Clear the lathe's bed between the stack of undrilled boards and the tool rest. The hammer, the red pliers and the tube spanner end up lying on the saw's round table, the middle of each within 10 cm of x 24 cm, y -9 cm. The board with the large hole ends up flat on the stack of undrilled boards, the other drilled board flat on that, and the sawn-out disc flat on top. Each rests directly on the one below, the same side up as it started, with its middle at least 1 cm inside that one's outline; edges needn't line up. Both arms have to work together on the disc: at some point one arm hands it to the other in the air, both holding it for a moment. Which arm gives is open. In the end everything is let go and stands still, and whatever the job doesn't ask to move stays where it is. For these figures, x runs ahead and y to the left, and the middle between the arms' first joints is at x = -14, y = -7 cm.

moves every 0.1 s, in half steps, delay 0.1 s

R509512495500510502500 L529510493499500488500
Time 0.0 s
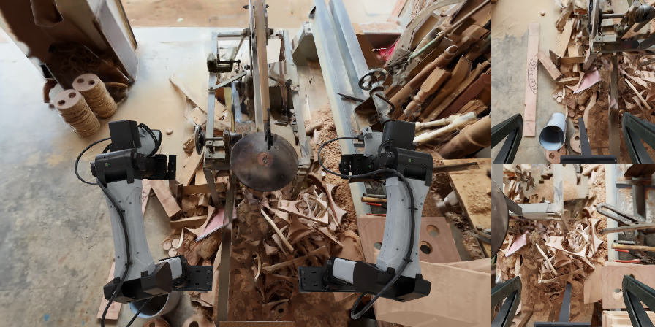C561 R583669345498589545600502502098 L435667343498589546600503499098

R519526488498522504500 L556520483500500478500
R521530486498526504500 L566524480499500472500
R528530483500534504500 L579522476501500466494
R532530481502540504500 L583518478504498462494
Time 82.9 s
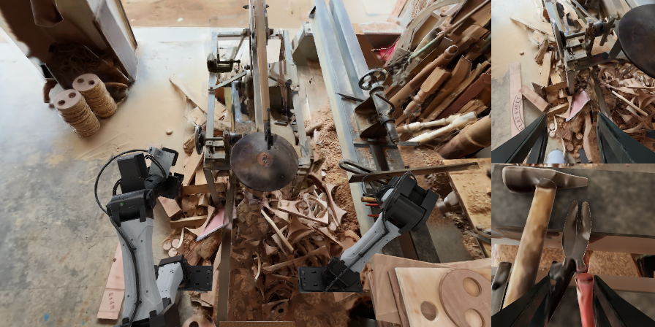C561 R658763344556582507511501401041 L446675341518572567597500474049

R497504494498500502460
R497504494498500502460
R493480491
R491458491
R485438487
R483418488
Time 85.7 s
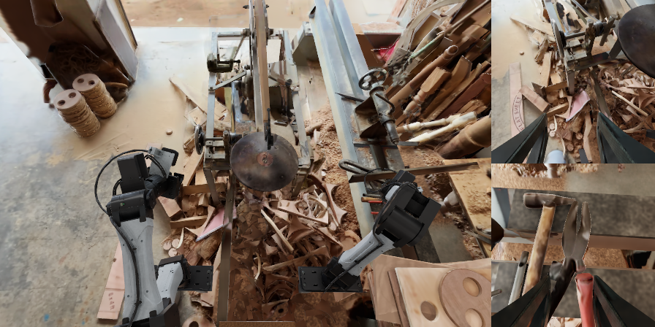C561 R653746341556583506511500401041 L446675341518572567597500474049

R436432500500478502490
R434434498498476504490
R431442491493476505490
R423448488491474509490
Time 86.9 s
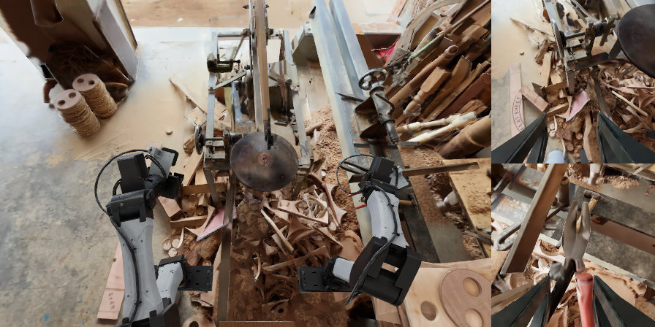C561 R618712343552580529547502412041 L446675341518572567597500474049

R411460483491478507490
R445470485493488505490
R449470483494490503490
R443468486494490501490
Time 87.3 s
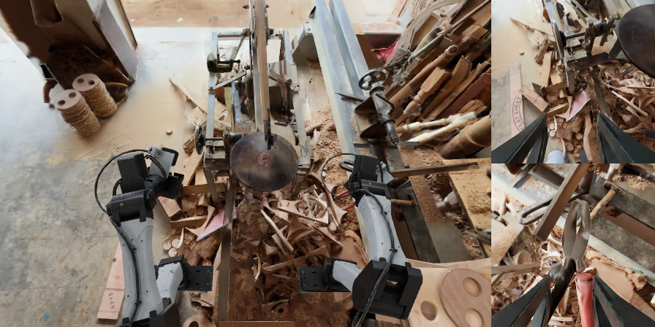C561 R604707343546582534559501419041 L446675341518572567597500474049

R431464487496486502490
R427460489498486502490
R435462486498488500490
R437464484496490500490
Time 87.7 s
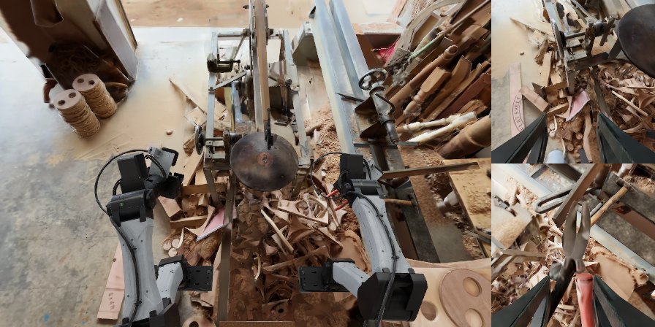C561 R592702343542582539567501425041 L446675341518572567597500474049

R439468484496490500490
R441468482496492500490
R441470482496492498490
R441472482494490497490
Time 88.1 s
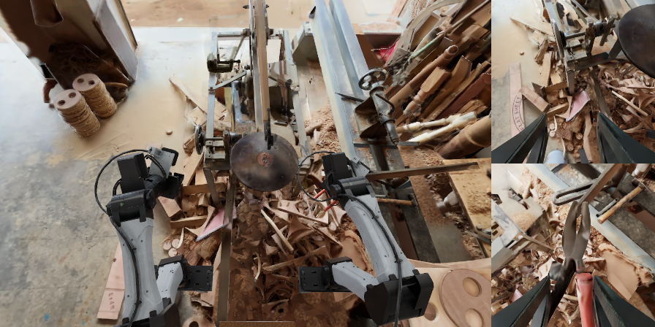C561 R580697343537582544574503432041 L446675341518572567597500474049

R441476484494490497490
R441480486492490495490
R439482488492490495490
R437482488492490495490
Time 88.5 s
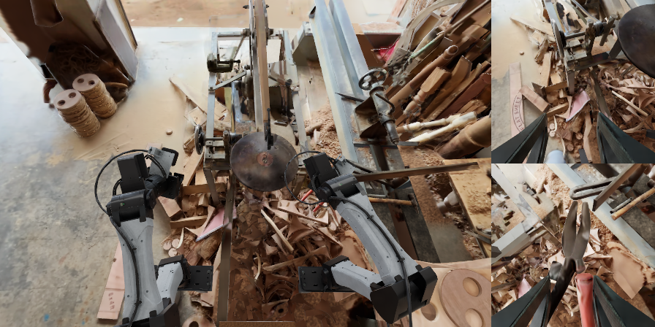C561 R567693342532582548580504440041 L446675341518572567597500474049

R435484488493490493490
R433484487493488493490
R431488489493488493490
R431488489495488493490
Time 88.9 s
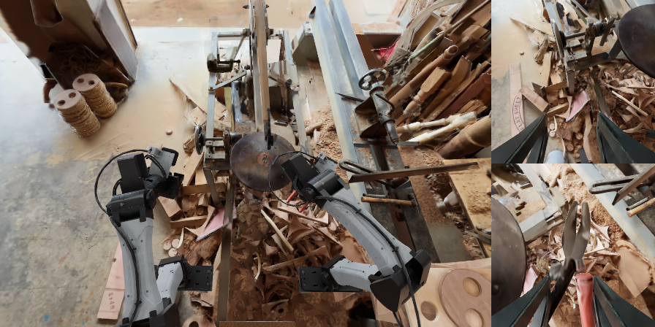C561 R553690342526582550586504449041 L446675341518572567597500474049

R453492489495492491490
R453496491495492491490
R448496493495490489490
R444496495495488489490
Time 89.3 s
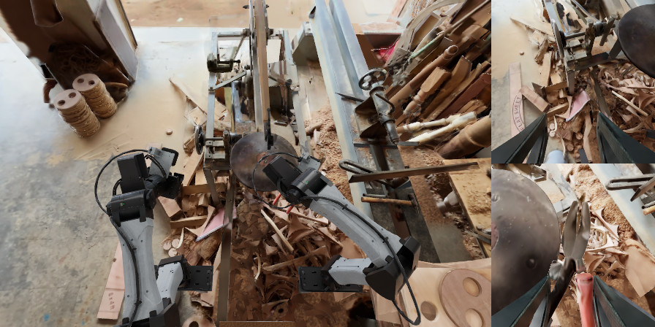C561 R541689341522583552590505456041 L446675341518572567597500474049

R436500496495486491490
R436502496495486489490
R430504495495484489490
R456504496497490490490
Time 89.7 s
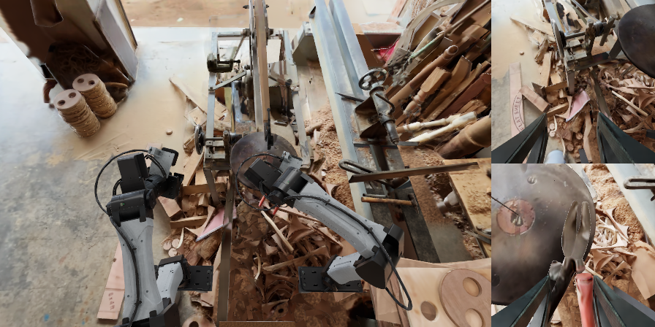C561 R527689341516583554593504465041 L446675341518572567597500474049

R456506498497490490490
R450506499497488490490
R434504502499484492490
R427510509497480492490
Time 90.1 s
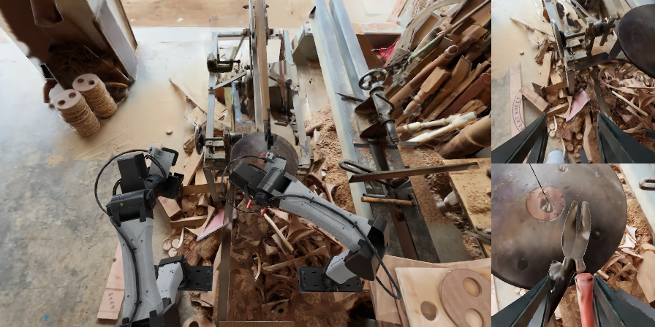C561 R517689341513583555596504472041 L446675341518572567597500474049

R428514521497478490490
R433512528497476490490
R449518547497474492490
R470522563497472492490
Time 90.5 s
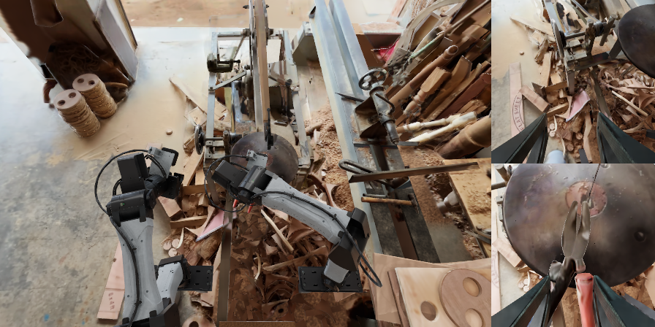C561 R505691344508582557598503481041 L446675341518572567597500474049

R481524571497472494490
R490518557495478493490
R491522547494482495490
R490524539494484495490
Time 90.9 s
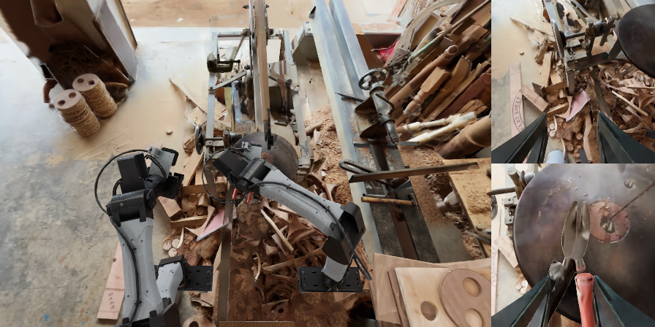C561 R503693354505581558599501489041 L446675341518572567597500474049

R490526539494486497490
R494528538494490497490
R497526532494492497490
R497524526494492497490
